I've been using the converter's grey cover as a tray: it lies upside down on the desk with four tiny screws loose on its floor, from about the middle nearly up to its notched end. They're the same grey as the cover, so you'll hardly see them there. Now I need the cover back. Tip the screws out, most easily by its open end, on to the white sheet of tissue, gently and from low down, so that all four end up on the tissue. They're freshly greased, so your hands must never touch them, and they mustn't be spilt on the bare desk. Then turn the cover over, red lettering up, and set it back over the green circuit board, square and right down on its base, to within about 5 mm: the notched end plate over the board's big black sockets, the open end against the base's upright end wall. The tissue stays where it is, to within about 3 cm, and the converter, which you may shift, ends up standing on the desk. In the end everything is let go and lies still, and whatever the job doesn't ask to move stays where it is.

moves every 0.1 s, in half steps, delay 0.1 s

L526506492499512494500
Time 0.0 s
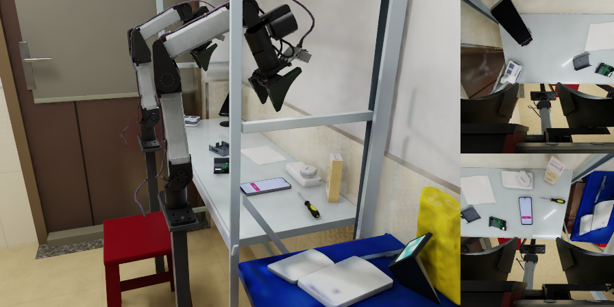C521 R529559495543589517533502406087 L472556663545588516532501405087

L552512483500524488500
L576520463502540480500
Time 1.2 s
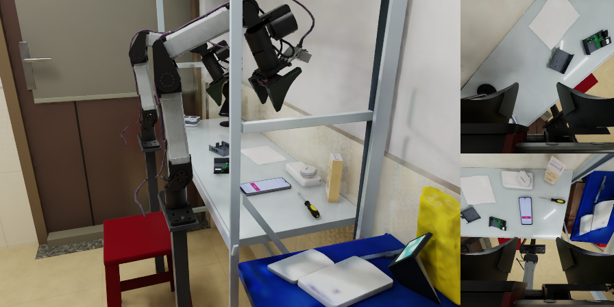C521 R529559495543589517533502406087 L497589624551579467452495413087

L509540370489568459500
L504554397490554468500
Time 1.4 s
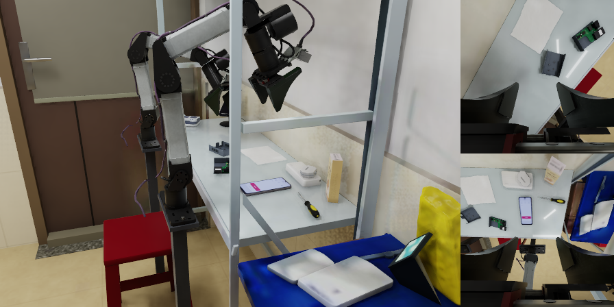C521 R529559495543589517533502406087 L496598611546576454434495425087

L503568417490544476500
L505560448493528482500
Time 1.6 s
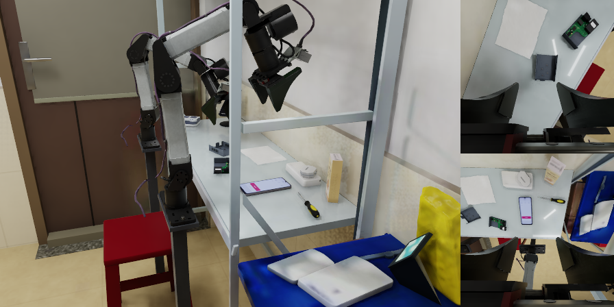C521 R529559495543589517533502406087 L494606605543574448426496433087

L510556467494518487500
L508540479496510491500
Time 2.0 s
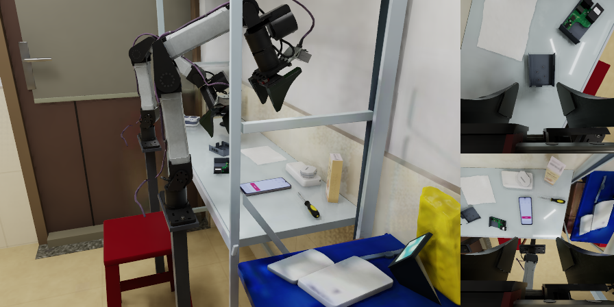C521 R529559495543589517533502406087 L493615603541573446423496436087

L507500485495508493500
L507490493497504495500
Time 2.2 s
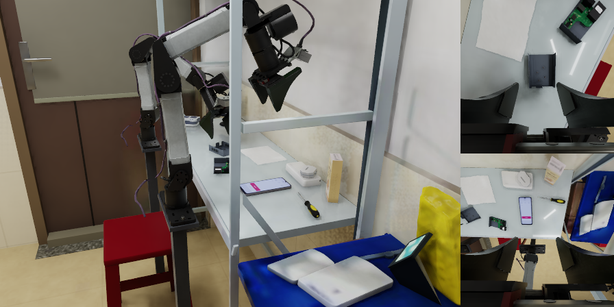C521 R529559495543589517533502406087 L493616602542573446423497436087

L506484499499500496500
L506484499
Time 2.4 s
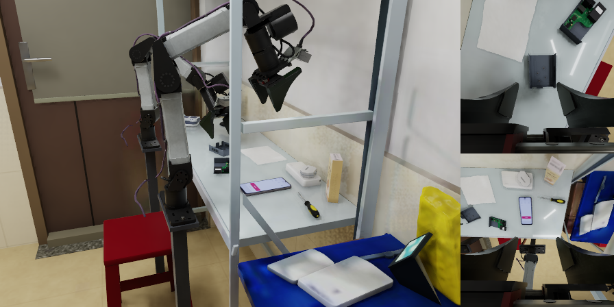C521 R529559495543589517533502406087 L493616602542573446423497436087

L504486499
L504484499
L504484499
L504484499
L505484497
L505484497
L505486497
L504486499
L504486499
L505486497
L505486497
L505486497
L507498495501498496500
L509512494501494494500
L509528485501492494500
L504542476501494494500
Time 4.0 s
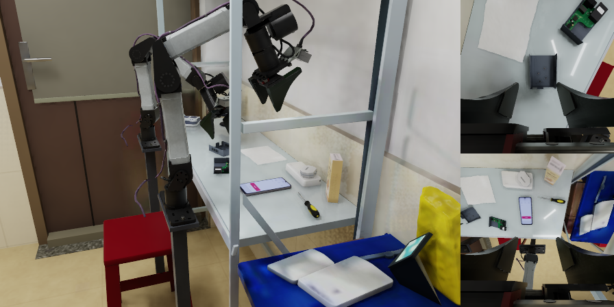C521 R529559495543589517533502406087 L493617602543573447424498436087

L505544474501496496500
L508544479499496494500
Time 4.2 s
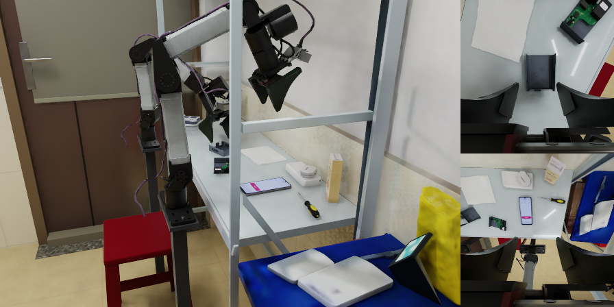C521 R529559495543589517533502406087 L492621600543573447423498436087

L510542490499496496500
L507542493
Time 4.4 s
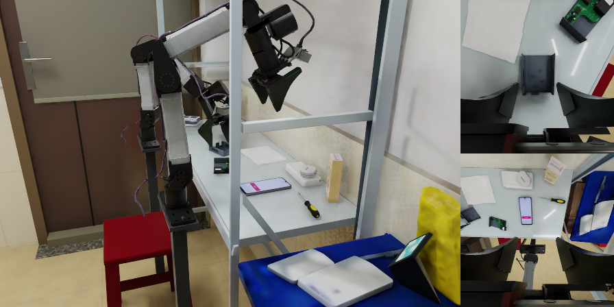C521 R529559495543589517533502406087 L491625599543573447424498435087

L509532496
L505526497500498498500
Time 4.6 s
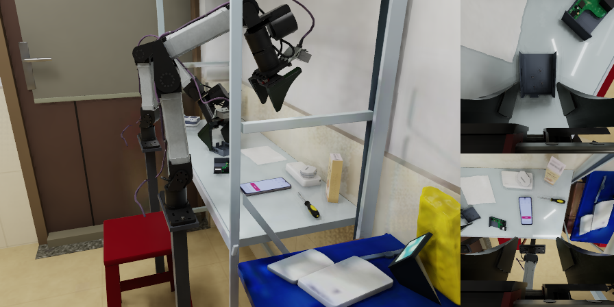C521 R529559495543589517533502406087 L491628599543573447424498435087

L505514497
L501514496
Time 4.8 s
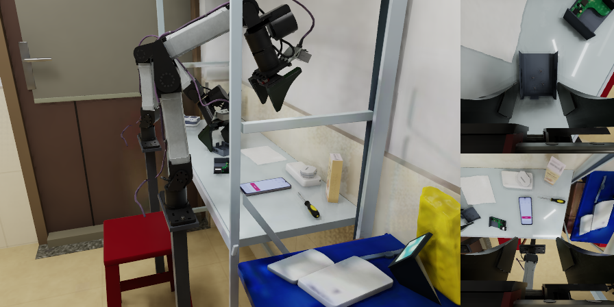C521 R529559495543589517533502406087 L492628599544573447424499435087

L499506496500500502500
L499496496498502502500
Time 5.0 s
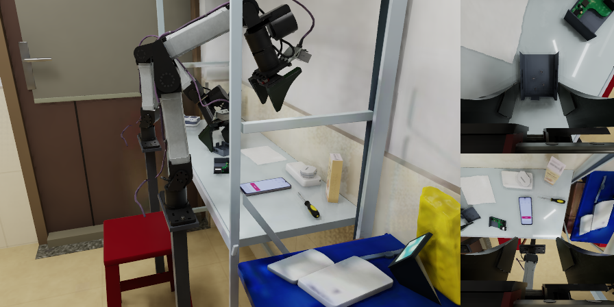C521 R529559495543589517533502406087 L492628599545572447424500435087

L499498496
L499498496
L499498496
L499498496
L499498496
L499498494
L499498496
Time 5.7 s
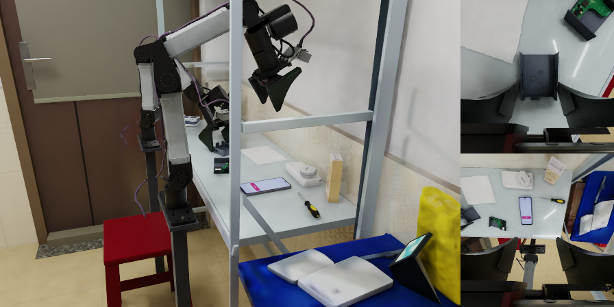C521 R529559495543589517533502406087 L492628599545572447424500435087

L499498496
hold
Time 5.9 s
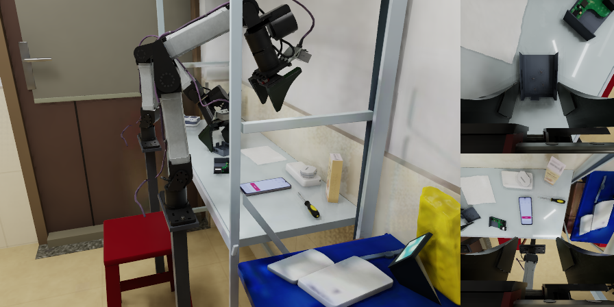C521 R529559495543589517533502406087 L492628599544572447424499435087

L499498496
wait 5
L500498498498502502460
L500498498498500502460
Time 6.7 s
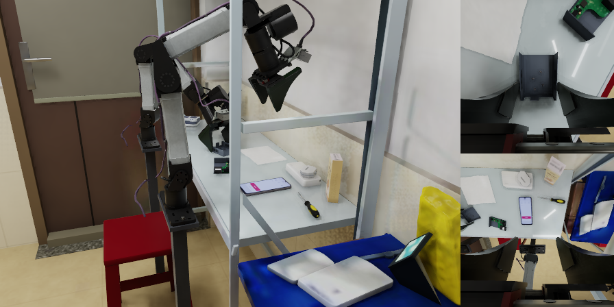C521 R529559495543589517533502406087 L492628599544572446424499436080

L500498500500500500460
L502500500500500500460
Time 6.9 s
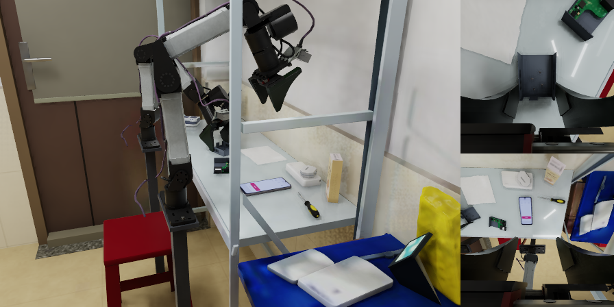C521 R529559495543589517533502406087 L492628598544572446423498436074

L502500500500500500460
L498488498498500502490
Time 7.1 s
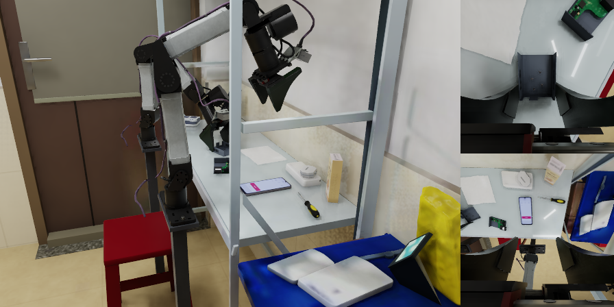C521 R529559495543589517533502406087 L492628598544572446423498436074

L495476495496502501490
L498464500493498503490
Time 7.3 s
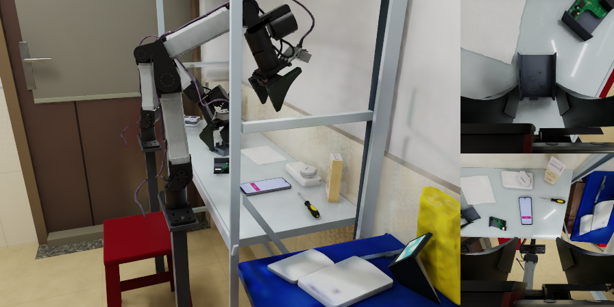C521 R529559495543589517533502406087 L492628598543572446423497436074

L501450504492494501490
L526436515495484495490
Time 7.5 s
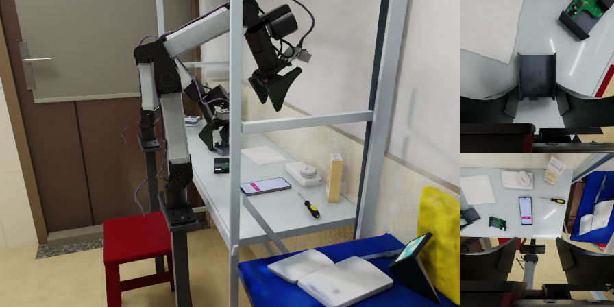C521 R529559495543589517533502406087 L491627598541573445423495436074

L550424525500474488490
L590434528499468484490
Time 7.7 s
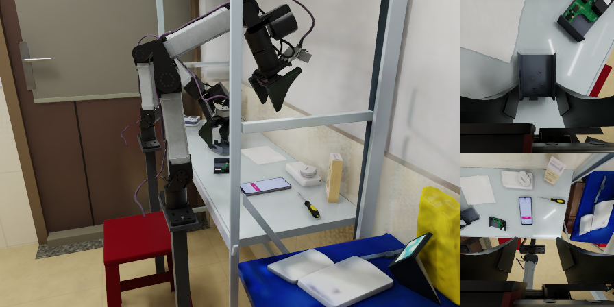C521 R529559495543589517533502406087 L492623598542572445425494434074

L614452533500462480490
L612478532501462484490
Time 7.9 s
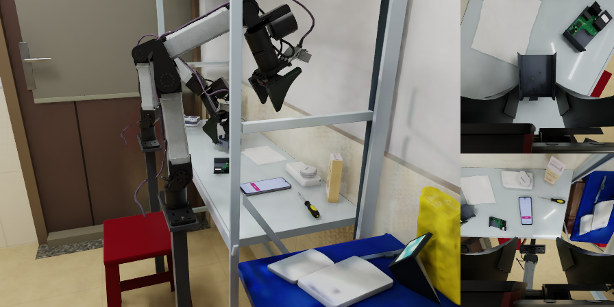C521 R529559495543589517533502406087 L497619599547571447428496430074

L602502532501464486490
L581504527501472486490
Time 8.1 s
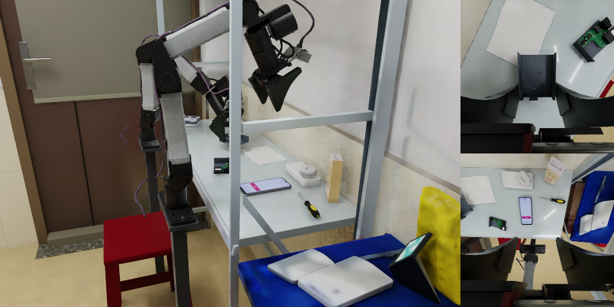C521 R529559495543589517533502406087 L504620601551572452435496424074

L571494523501478484490
L558482516501484482490
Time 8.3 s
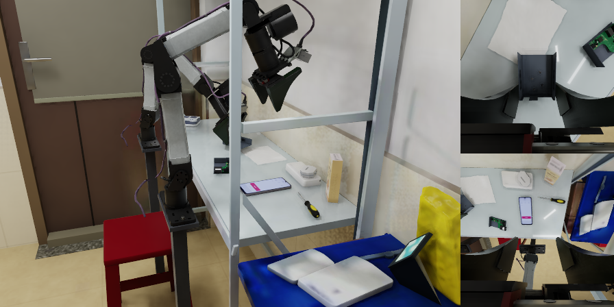C521 R529559495543589517533502406087 L506622602552572454437495422074

L550476513501488482490
L531478508501494484490
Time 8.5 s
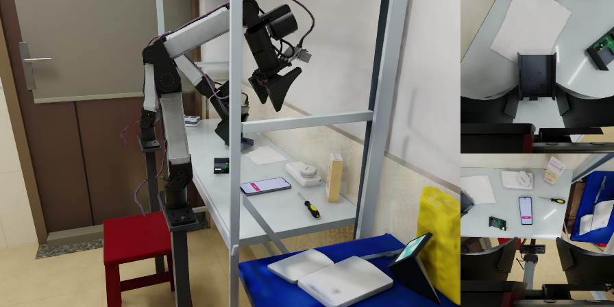C521 R529559495543589517533502406087 L508623602553572455439495421074

L518480501500498488490
L518480501500498488490
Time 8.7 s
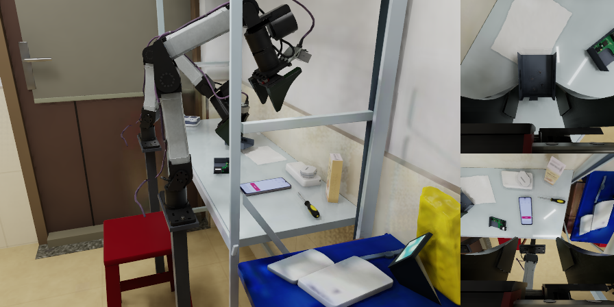C521 R529559495543589517533502406087 L508623602553572455439495421074

L520480504500498488490
L520482504500498488490
L520480504500498488490
L520480502500498488490
L520480504500498488490
L520480504500498488490
L520482504500498488490
L520480502500498488490
L520480502500498488490
L520480504500498488490
L520480504500498488490
L520482504500498488490
L508498503506500499490
L495516505515500509490
L498514510522498516490
L501512514527498519490
